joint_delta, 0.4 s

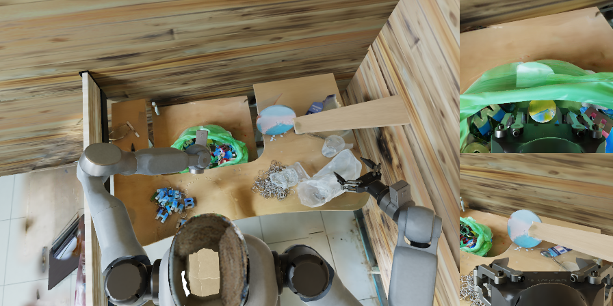R joints -127 50 110 123 50 -34 -50, 311 -447 354, 77 30 -56, 39 -92 5, 103. L joints 156 68 -86 -90 -130 0 -46, 561 30 30, 52 -10 -85, -20 -98 -1, 43. Camera 14 -35 1345, 35 -2 -94, -8 -100 0

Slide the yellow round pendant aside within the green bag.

L503513519517495484515515
